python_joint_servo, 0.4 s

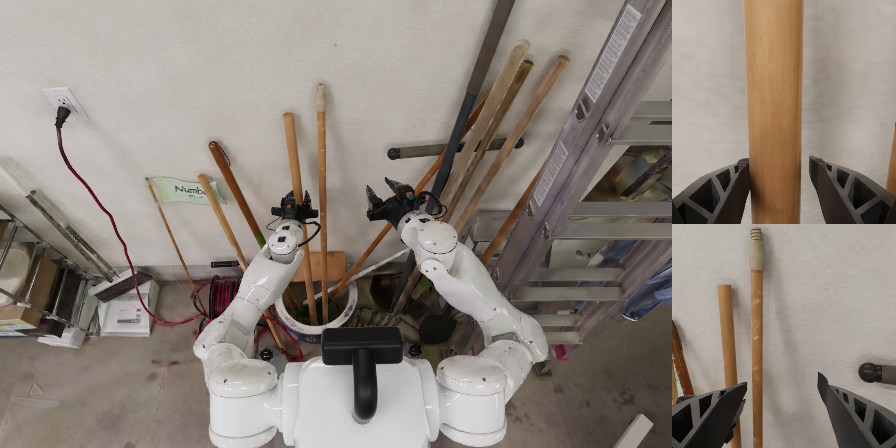R joints -56 -50 65 -130 85 49 -48, 498 -81 1115, 88 39 -27, 38 -92 -6, 52. L joints 59 -66 -47 -70 -46 3 17, 674 142 856, 97 -15 -21, -14 -99 6, 37. Camera -116 41 1937, 53 -1 -85, -2 -100 0
right.servo_j([-0.986, -0.865, 1.142, -2.273, 1.492, 0.851, -0.840])
right.gripper.move(0.052)
left.servo_j([1.022, -1.148, -0.827, -1.217, -0.799, 0.057, 0.297])
left.gripper.move(0.037)

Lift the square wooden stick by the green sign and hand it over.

left.servo_j([1.100, -1.082, -0.846, -1.362, -0.812, 0.079, 0.352])
left.gripper.move(0.045)
